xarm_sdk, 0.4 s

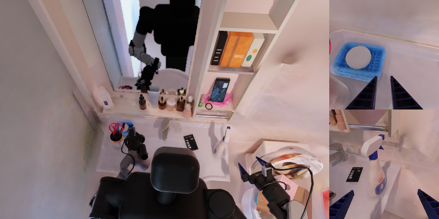R 241 -414 235, 88 38 -29, 39 -92 -1, 103. L 431 231 65, 83 26 -50, 30 -95 0, 24. Camera -112 0 1238, 53 3 -85, 8 -100 1
right.set_servo_cartesian([241.4, -414.2, 235.2, -177.7, -73.3, 20.8])
right.set_gripper_position(850)
left.set_servo_cartesian([430.9, 230.7, 64.8, -179.5, -60.2, 17.2])
left.set_gripper_position(196)

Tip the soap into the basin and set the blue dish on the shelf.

left.set_servo_cartesian([437.4, 232.9, 60.3, -179.8, -60.3, 17.3])
left.set_gripper_position(194)
